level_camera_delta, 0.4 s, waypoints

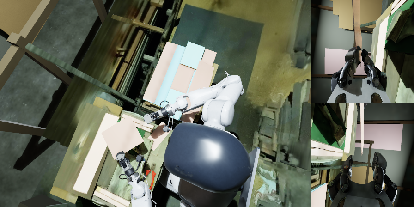R -56 1089 183, -90 17 -41, -16 -99 -6, 60. L -222 1133 -19, -53 3 85, 15 99 6, 3. Camera 1296, 0 96 26, 100 0 0

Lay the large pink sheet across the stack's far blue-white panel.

R500500500500500500499 L501500523503507499497
